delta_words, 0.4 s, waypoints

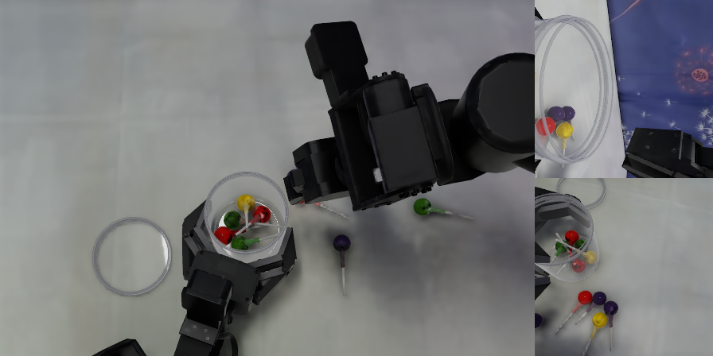R 41 716 204, -32 95 5, 92 30 26, 14. L -20 811 201, 32 18 93, 94 0 -33, 99. Camera 862, 0 96 29, 100 0 0

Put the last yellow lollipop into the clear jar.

R right 43 down 32 away 20 tipaway 13 ccw 22 tipleft 3 open 1 L right 0 close 19
